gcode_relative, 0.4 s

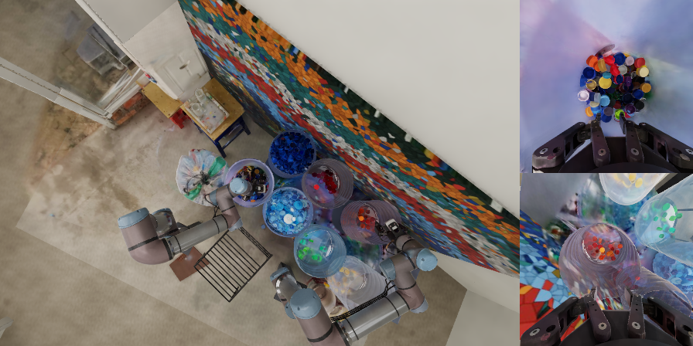R 612 -566 357, 31 20 -93, -51 86 2, 59. L 476 100 159, 2 -23 -97, 100 -7 4, 40. Camera 476 56 1569, 8 4 -100, 43 -90 0

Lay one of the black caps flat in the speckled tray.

T1 G91 G1 X-1.4 Y9.7 Z0.3 A0.7 B-0.4 C1.4 S58.3
T2 G91 G1 X-1.0 Y-2.5 Z-9.2 A-1.5 B0.9 C2.8 S40.4
